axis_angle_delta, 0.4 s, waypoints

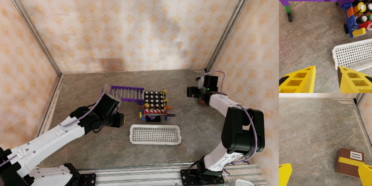R 442 -380 136, 73 -14 -67, -10 -99 10, 92. L 243 95 180, 46 -32 -83, -27 -94 21, 32. Camera -119 16 833, 62 -4 -78, -5 -100 2

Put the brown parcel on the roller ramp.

right position: -1.6 -6.9 -5.5; rotation: 0.20 -0.71 -0.67 15.5; gripper: 9.3
left rotation: 0.62 0.70 -0.36 0.1; gripper: 3.2
